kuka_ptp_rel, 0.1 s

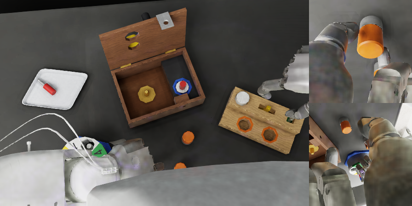R joints 66 -74 16 102 -124 8 34, 364 -234 211, -11 13 -98, -76 -65 0, 42, tips -51 -72 198, -48 -120 197, -22 -77 97, -3 -81 92, 17 -86 82. L joints 88 -35 -46 99 -132 -11 -11, 270 61 34, 1 -1 -100, 50 -86 1, 35, tips -45 80 196, -43 123 196, -17 81 98, 1 83 91, 21 85 83. Camera 196 38 899, 27 -3 -96, -10 -99 0

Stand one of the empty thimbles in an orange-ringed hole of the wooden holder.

R: PTP_REL {A1 -0.36, A2 0.16, A3 -0.36, A4 2.11, A5 -0.35, A6 0.68, A7 -2.47}
R: GRIP(43.7)
L: PTP_REL {A1 0.97, A2 -0.69, A3 -0.04, A4 1.48, A5 0.12, A6 0.65, A7 0.06}
L: GRIP(38.0)
